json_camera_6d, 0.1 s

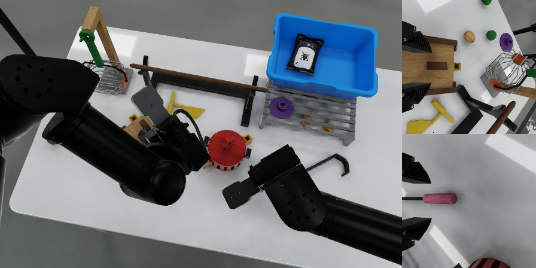R 212 117 846, 30 22 93, -45 -83 34, 51. L -128 -17 831, -41 -16 90, 76 -60 24, 43. Camera 896, 0 -39 -92
{"right": {"position": [0.212, 0.117, 0.846], "rotation": [-0.841, 0.520, 0.149, -0.449, -0.825, 0.342], "gripper": 0.051}, "left": {"position": [-0.128, -0.017, 0.831], "rotation": [-0.501, -0.784, -0.366, 0.762, -0.600, 0.243], "gripper": 0.043}}

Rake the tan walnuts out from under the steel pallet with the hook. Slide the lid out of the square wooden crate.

{"right": {"position": [0.223, 0.126, 0.872], "rotation": [-0.841, 0.520, 0.149, -0.446, -0.823, 0.351], "gripper": 0.050}, "left": {"position": [-0.142, -0.020, 0.856], "rotation": [-0.503, -0.783, -0.367, 0.758, -0.603, 0.249], "gripper": 0.042}}
